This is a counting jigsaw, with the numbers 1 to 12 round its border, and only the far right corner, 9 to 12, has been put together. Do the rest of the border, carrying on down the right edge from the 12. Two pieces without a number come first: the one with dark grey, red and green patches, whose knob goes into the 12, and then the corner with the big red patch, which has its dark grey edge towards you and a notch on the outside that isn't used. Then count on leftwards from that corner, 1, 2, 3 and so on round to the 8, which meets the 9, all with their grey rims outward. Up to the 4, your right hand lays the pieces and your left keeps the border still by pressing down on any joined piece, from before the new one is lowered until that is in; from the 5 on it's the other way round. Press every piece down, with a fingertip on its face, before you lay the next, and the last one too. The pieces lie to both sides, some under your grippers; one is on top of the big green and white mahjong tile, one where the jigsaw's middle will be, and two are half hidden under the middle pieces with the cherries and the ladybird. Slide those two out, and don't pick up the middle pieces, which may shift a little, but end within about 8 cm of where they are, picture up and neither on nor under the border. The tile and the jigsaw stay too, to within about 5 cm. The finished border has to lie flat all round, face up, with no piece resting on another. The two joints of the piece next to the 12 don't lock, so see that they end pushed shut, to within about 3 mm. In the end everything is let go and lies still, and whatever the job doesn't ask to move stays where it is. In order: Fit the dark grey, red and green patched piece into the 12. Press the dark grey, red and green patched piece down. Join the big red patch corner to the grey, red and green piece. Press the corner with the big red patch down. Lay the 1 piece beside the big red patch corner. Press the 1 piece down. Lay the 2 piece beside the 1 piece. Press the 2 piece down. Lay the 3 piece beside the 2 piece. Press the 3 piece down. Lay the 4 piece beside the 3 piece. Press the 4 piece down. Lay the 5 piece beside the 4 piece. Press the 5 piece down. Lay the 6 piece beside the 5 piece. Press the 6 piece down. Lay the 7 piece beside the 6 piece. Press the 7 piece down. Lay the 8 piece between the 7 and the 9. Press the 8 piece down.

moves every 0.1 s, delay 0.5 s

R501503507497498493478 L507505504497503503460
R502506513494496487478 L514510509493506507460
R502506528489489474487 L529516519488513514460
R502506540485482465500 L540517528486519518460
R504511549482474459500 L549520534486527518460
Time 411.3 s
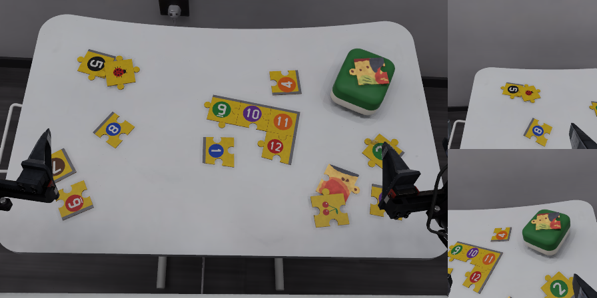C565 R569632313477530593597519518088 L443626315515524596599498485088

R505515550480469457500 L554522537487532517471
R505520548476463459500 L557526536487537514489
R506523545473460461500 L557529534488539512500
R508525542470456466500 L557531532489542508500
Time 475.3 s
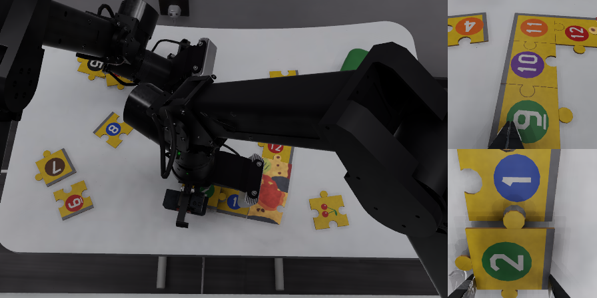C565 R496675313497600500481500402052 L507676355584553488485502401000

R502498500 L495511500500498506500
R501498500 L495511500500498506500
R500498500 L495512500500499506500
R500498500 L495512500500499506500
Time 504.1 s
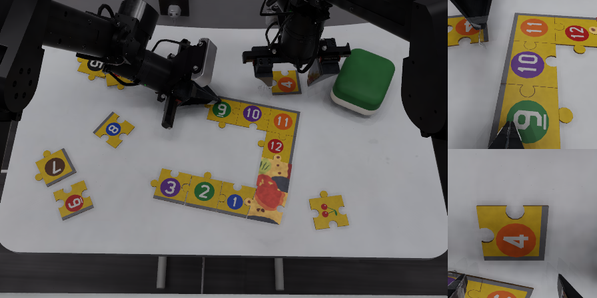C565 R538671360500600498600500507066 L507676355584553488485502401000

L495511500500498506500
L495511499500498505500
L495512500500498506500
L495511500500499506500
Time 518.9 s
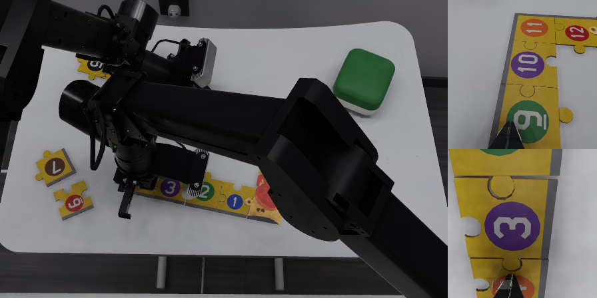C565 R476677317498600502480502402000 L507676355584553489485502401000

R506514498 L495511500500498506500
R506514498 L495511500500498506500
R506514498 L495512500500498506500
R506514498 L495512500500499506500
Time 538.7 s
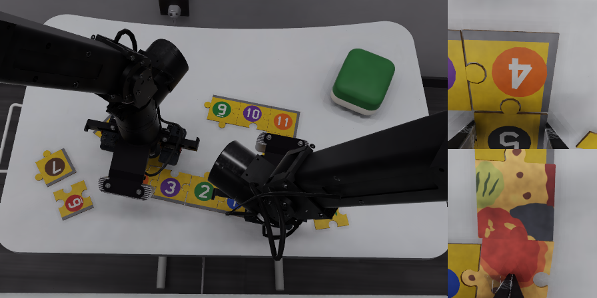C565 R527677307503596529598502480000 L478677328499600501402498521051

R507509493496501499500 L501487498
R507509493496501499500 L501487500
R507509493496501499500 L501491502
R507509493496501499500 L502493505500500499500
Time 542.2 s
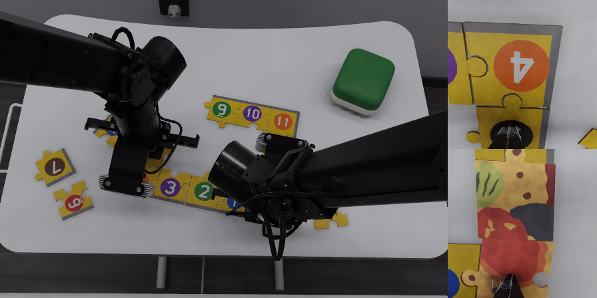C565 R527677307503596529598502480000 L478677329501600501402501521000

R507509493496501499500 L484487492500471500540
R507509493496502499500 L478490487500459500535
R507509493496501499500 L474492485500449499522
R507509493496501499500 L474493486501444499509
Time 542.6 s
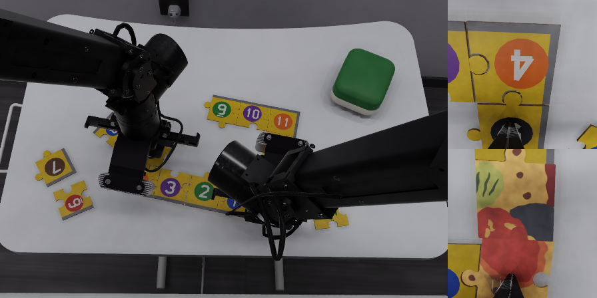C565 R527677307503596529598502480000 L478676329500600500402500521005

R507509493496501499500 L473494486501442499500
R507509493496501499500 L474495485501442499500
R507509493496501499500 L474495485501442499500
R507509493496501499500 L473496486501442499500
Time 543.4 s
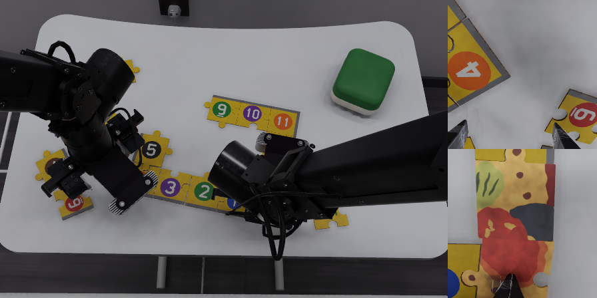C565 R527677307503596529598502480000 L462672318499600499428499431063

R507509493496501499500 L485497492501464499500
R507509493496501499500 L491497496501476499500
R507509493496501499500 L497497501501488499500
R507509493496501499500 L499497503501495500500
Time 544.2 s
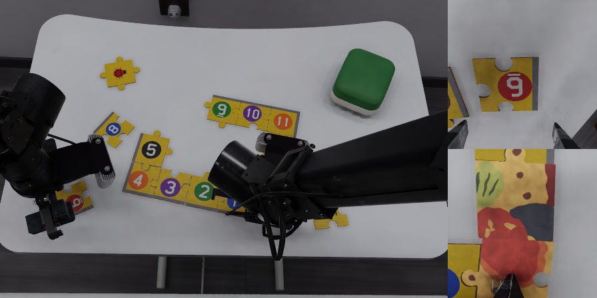C565 R527677307503596529598502480000 L444671307500600499538499408063

R507509493496501499500 L500498503
R507509493496501499500
R507509493496501499500
R507509493496501499500
R507509493496501499500
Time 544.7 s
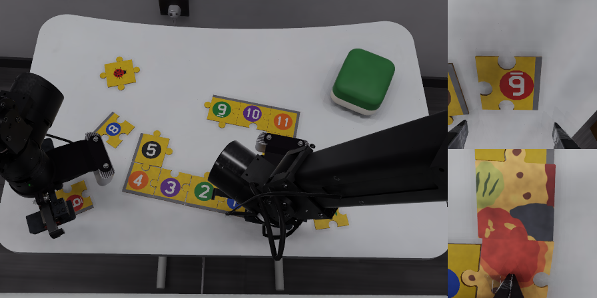C565 R527677307503596529598502480000 L444671307500600499540499409063

R507509493496501499500
R507509493496501499500
R507509493496501499500 L500506500
R507509493496501499500 L500511500501499500500
R507509493496501499500 L499514500
R507509493496501499500 L499510500
R507509493496501499500 L500508501
R507509493496501499500 L500509500
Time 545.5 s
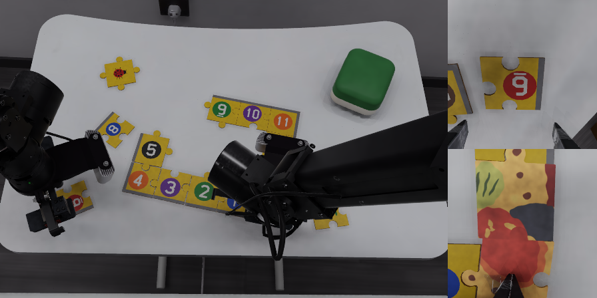C565 R527677307503596529598502480000 L444670308500600500541500409063

R507509493496501499500 L500510499
R507509493496501499500 L500508499
R507509493496501499500 L500507500
R507509493496501499500 L499507500
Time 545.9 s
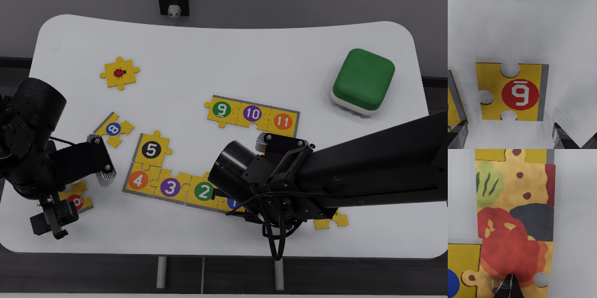C565 R527677307503596529598502480000 L444674308500600500541501409063

R507509493496501499500 L499505499
R507509493496501499500 L499503499
R507509493496501499500 L500503499
R507509493496501499500 L500503499
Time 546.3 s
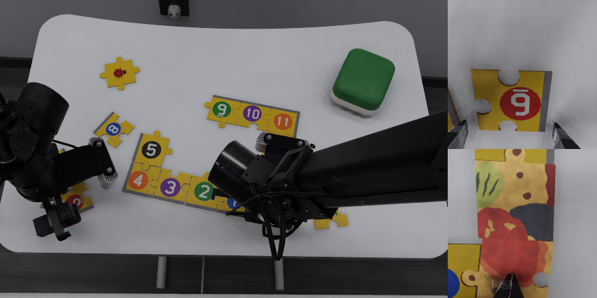C565 R527677307503596529598502480000 L444676308500600501541501409063

R507509493496501499500 L499503499500500500479
R507509493496501499500 L499503499500500500479
R507509493496501499500 L499503500500500500486
R507509493496501499500 L498501499500500500492
R507509493496501499500 L499501499500500500492
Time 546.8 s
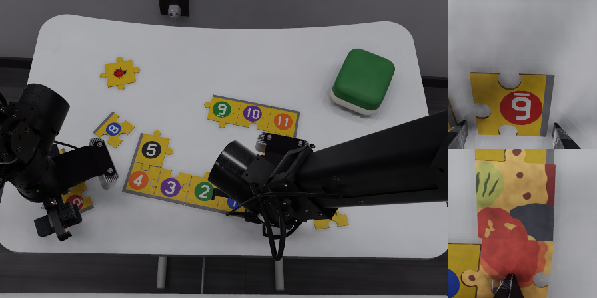C565 R527677307503596529598502480000 L444677308500600501542501409063

R507509493496501499500 L499501499500500500492
R507509493496501499500
R507509493496501499500
R507509493496501499500
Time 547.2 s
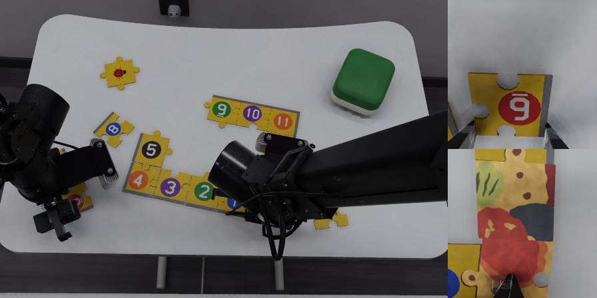C565 R527677307503596529598502480000 L445677308501600500542500409050

R507509493496501499500
R507509493496501499500
R507509493496501499500
R507509493496501499500
R507509493496501499500
R507509493496501499500
R507509493496501499500
R507509493496501499500
R507509493496501499500
R507509493496501499500
R507509493496501499500 L499493499
R507509493496501499500 L499485499
R507509493496501499500 L504481504500507500490
R507509493496501499500 L510481510499514500490
R507509493496501499500 L518485519500530500490
R507509493496501499500 L524488525500542500490
R507509493496501499500 L529494530500551500490
R507509493496501499500 L530496533500555501490
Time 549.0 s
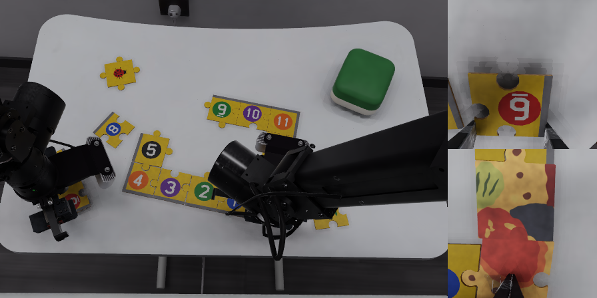C565 R527677307503596529598502480000 L444675308500600501541501409050

R507509493496501499500 L531498534500557501490
R507509493496501499500 L531498533500558501490
R507509493496501499500 L531499533500558501490
R507509493496501499500 L532499532500558501490
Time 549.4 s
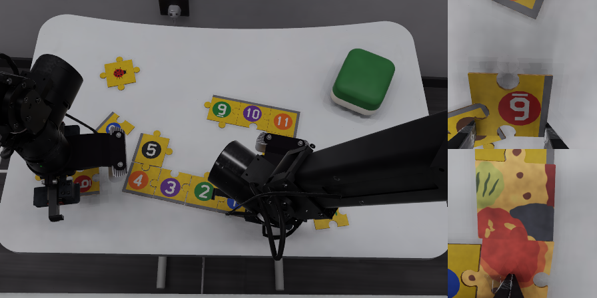C565 R527677307503596529598502480000 L449670314500600502513501401050

R507509493496501499500 L532499533500558502490
R507509493496501499500 L532500532500559502490
R507509493496501499500 L528502529500554502490
R507509493496501499500 L525503525499550502490
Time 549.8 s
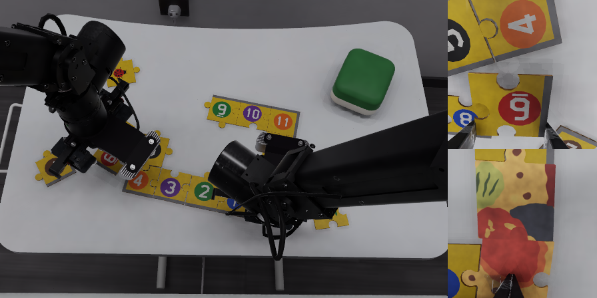C565 R527677307503596529598502480000 L462670330500600502440502420050

R507509493496501499500 L519504517499537501490
R507509493496501499500 L513504510499525500490
R507509493496501499500 L509504502499513500490
R507509493496501499500 L509504498499506500490
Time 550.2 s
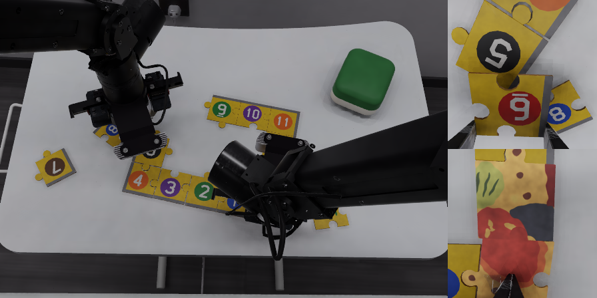C565 R527677307503596529598502480000 L474671343500600503403501477050

R507509493496501499500 L508503497
R507509493496501499500 L507502498
R507509493496501499500 L504501500
R507509493496501499500 L503501499
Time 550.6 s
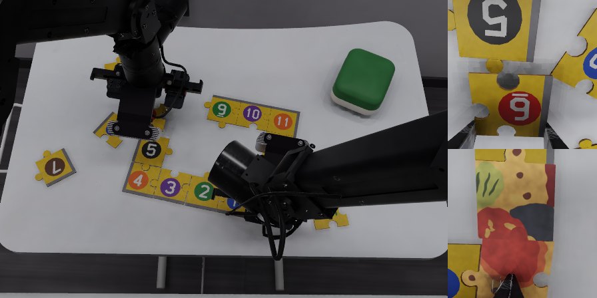C565 R527677307503596529598502480000 L479673350500600503401500517050

R507509493496501499500 L503500499
R507509493496501499500 L503499499
R507509493496501499500 L503499499
R507509493496501499500 L503498499
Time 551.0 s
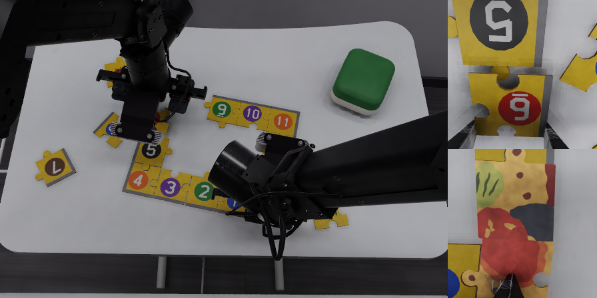C565 R527677307503596529598502480000 L481675349500600502402499522050

R507509493496501499500 L503498499
R507509493496501499500 L502498499
R507509493496501499500
R507509493496501499500
R507509493496501499500
R507509493496501499500
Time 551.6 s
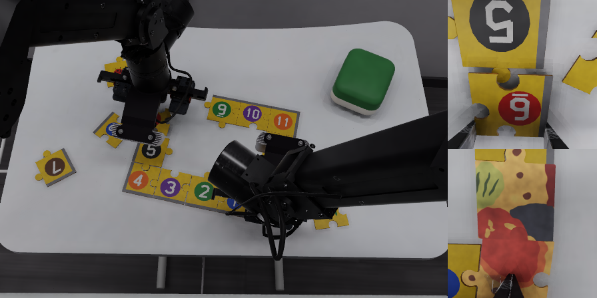C565 R527677307503596529598502480000 L481676349500600502402499522050

R507509493496501499500
R507509493496501499500
R507509493496501499500
R507509493496501499500 L501500500
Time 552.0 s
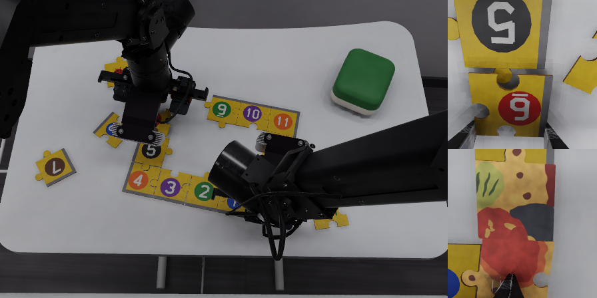C565 R527677307503596529598502480000 L481675349500600502402500522050

R507509493496501499500
R507509493496501499500 L501501500
R507509493496501499500 L501501501
R507509493496501499500 L502502500
R507509493496501499500 L502502500
R507509493496501499500 L501503499
R507509493496501499500 L501504500
R507509493496501499500 L500504500
R507509493496501499500 L500504499
R507509493496501499500 L500504499
R507509493496501499500 L500504499
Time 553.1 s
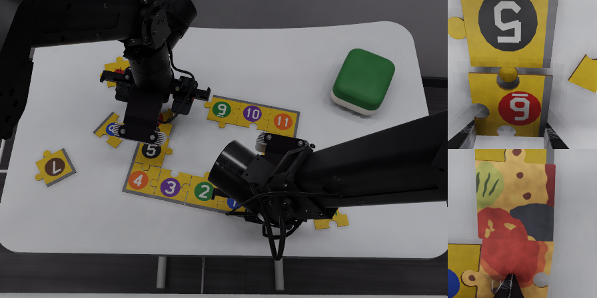C565 R527677307503596529598502480000 L482675349500600502403500523050

R507509493496501499500 L500505499
R507509493496501499500 L499505499
R507509493496501499500 L499504499
R507509493496501499500 L500505499
R507509493496501499500 L499504500
R507509493496501499500 L499503500
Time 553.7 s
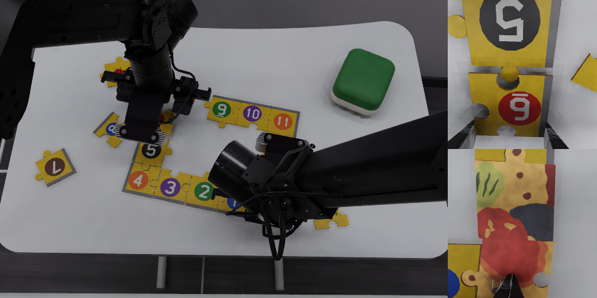C565 R527677307503596529598502480000 L483676349500600502403500522050

R507509493496501499500 L499502499
R507509493496501499500 L499502499
R507509493496501499500 L499503499
R507509493496501499500 L499502499
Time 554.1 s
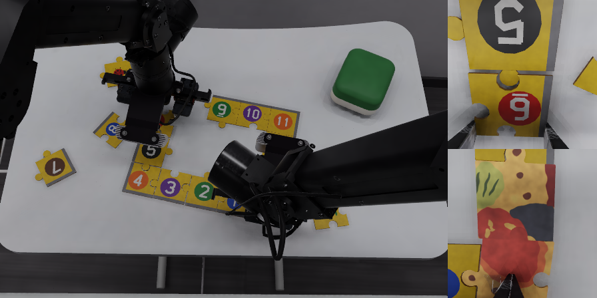C565 R527677307503596529598502480000 L483677349500600502403500522050

R507509493496501499500 L500502499
R507509493496501499500 L500502500
R507509493496501499500 L500502500
R507509493496501499500
R507509493496501499500
R507509493496501499500
R507509493496501499500
R507509493496501499500
R507509493496501499500 L500499500
R507509493496501499500 L500497500
R507509493496501499500 L500496500
R507509493496501499500 L500495499
R507509493496501499500 L500494499
R507509493496501499500 L500492499
R507509493496501499500 L496491501
R507509493496501499500 L494489504501500500490
R507509493496501499500 L494488505
R507509493496501499500 L498490504
R507509493496501499500 L503493501
R507509493496501499500 L504495500
R507509493496501499500 L504496500
R507509493496501499500 L502497501
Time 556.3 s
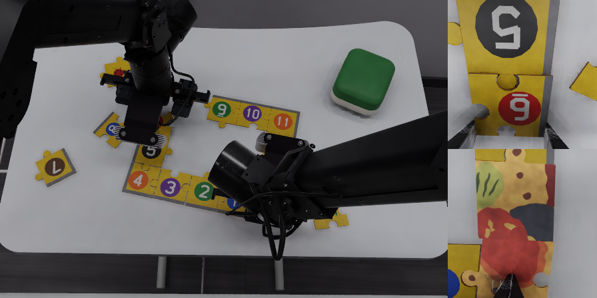C565 R527677307503596529598502480000 L482676349500600501402500522050

R507509493496501499500 L501498501
R507509493496501499500 L501497501
R507509493496501499500 L500496501
R507509493496501499500 L501496502
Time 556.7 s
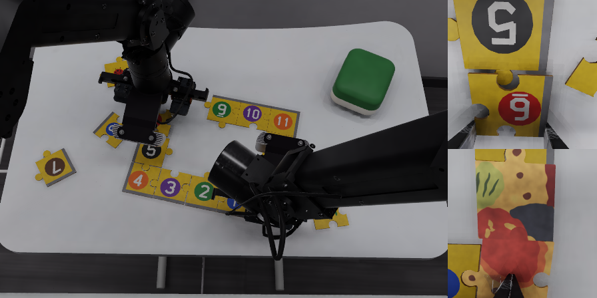C565 R527677307503596529598502480000 L482676349500600502402500522050

R507509493496501499500 L501496502
R507509493496501499500 L500495502
R507509493496501499500 L500495502
R507509493496501499500 L500496501
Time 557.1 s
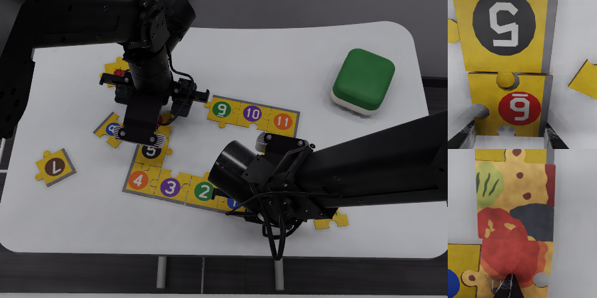C565 R527677307503596529598502480000 L482677349500600502402500522050

R507509493496501499500 L501497501
R507509493496501499500 L501497501
R507509493496501499500 L500498501
R507509493496501499500
R507509493496501499500
R507509493496501499500
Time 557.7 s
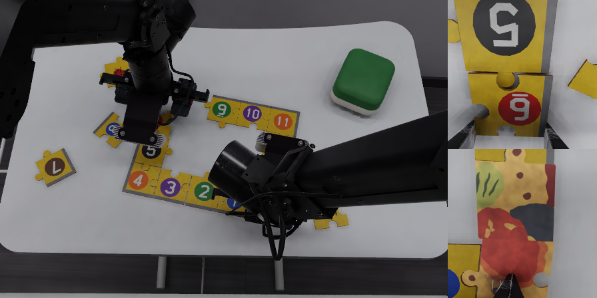C565 R527677307503596529598502480000 L482676349500600502402500522050

R507509493496501499500
R507509493496501499500
R507509493496501499500 L501501500
R507509493496501499500
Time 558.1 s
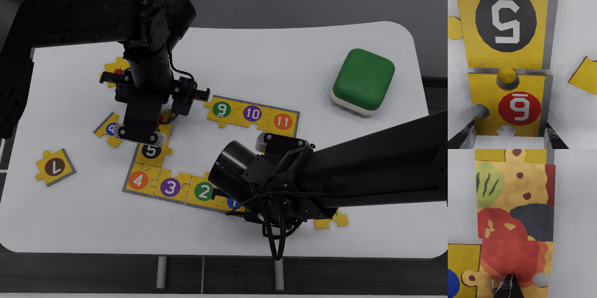C565 R527677307503596529598502480000 L482676349500600502402500522050

R507509493496501499500 L502501500
R507509493496501499500 L502502500
R507509493496501499500 L501502499
R507509493496501499500 L501502499
R507509493496501499500 L501502499
R507509493496501499500 L500503499
R507509493496501499500 L500502499
R507509493496501499500 L500502499
R507509493496501499500 L500502499
R507509493496501499500
R507509493496501499500
R507509493496501499500
R507509493496501499500
R507509493496501499500
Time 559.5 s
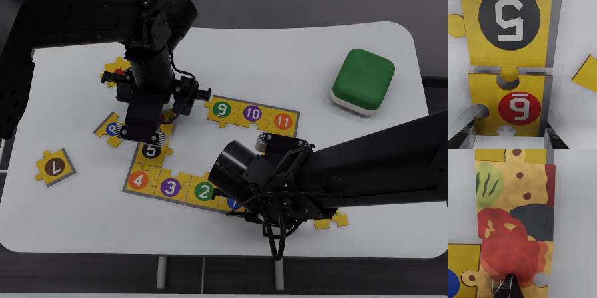C565 R527677307503596529598502480000 L482676349501600503402500522050

R507509493496501499500
R507509493496501499500
R507509493496501499500
R507509493496501499500 L499500500
R507509493496501499500
R507509493496501499500
R507509493496501499500 L500500501
R507509493496501499500 L500501501
R507509493496501499500 L500501501
R507509493496501499500 L500502500
R507509493496501499500 L500503500
R507509493496501499500 L499504500
R507509492496501499500 L499503500
R507509493496501499500
R507509493496501499500
R507509492496501499500
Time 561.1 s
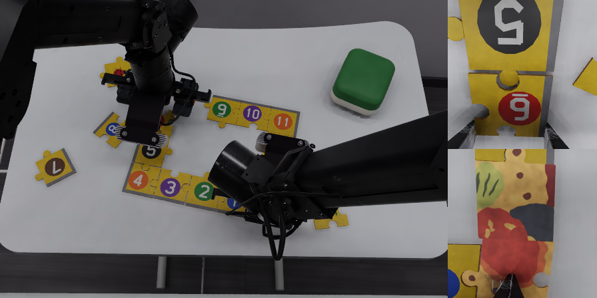C565 R527677307503596529598502480000 L482677349500600503402500522050

R507509493496501499500
R507509493496501499500
R507509493496501499500
R507509493496501499500
R507509493496501499500
R507509493496501499500
R507509493496501499500
R507509492496501499500
R507509493496501499500
R507509493496501499500 L500499500500499500514
R507509493496501499500 L500498500500499500514
R507509492496501499500 L501498500500500500511
R507509493496501499500 L504499499
R507509493496501499500 L504493499
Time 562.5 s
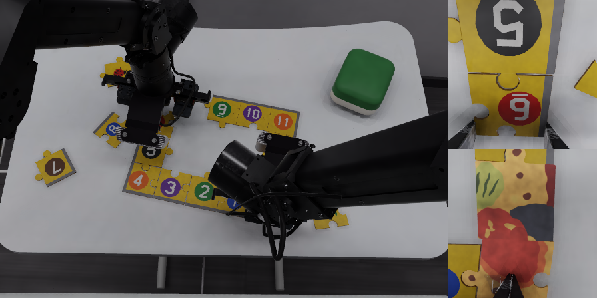C565 R527677307503596529598503480000 L482677349501600503402500522050

R507509493496501499500 L504487499
R507509493496501499500 L503487495
R507509492496501499500 L502488492
R507509493496501499500 L501491488499500499500
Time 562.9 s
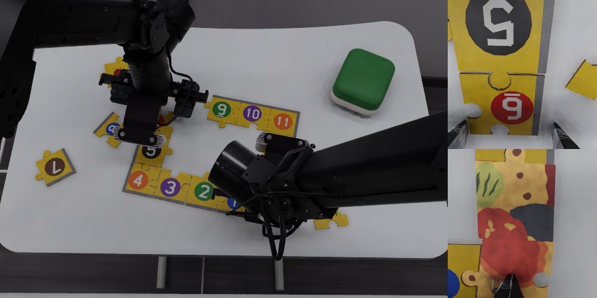C565 R527677307503596529598503480000 L481677349499600503402499521062

R507509493496501499500 L500493486498500499500
R507509493496501499500 L501495489498500498460
R507509493496501499500 L501497492499500498460
R507509493496501499500 L503499497500500498460
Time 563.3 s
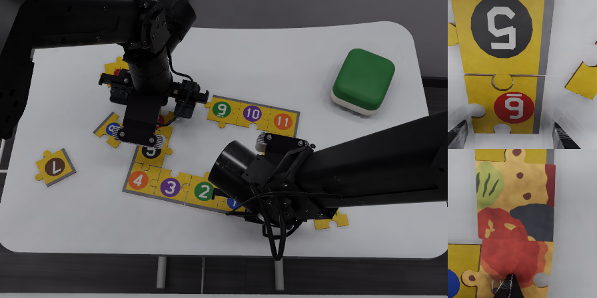C565 R527677307503596529598503480000 L481676348499600502402499522063

R507509492496501499500 L503500500501500499468
R507509492496501499500 L502502501501500500480
R507509493496501499500 L499504500
R507509493496501499500 L498506498
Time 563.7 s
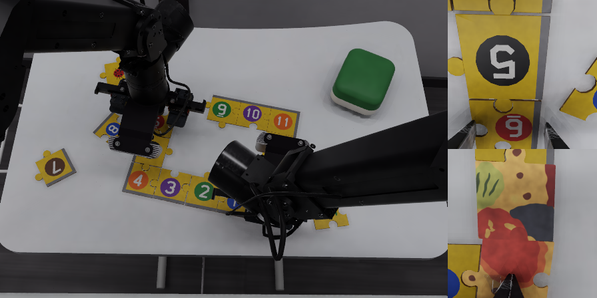C565 R527677307503596529598503480000 L480676343499600499402499522041

R507509493496501499500 L497508497
R507509492496501499500 L496510496
R507509493496501499500 L495512495
R507509493496501499500 L496512495
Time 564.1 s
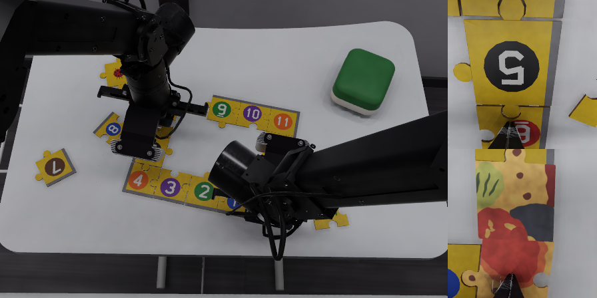C565 R527677307503596529598503480000 L481677343501600500403501523000

R507509493496501499500 L496512495
R507509493496501499500 L496512495
R507509493496501499500 L496512495
R507509492496501499500 L496512495
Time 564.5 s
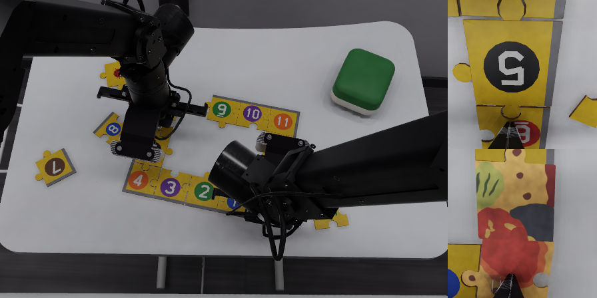C565 R527677307503596529598503480000 L481677343501600501403501523000

R507509492496501499500 L496512495
R507509493496501499500 L496512495
R507509493496501498500 L496512495
R507509493496501499500 L496512495
R507509492496501499500 L496512495
R507509493496501499500 L496512495
R507509493496501499500 L496512495
R507509492496501499500 L496512495
R507509492496501499500 L496512495
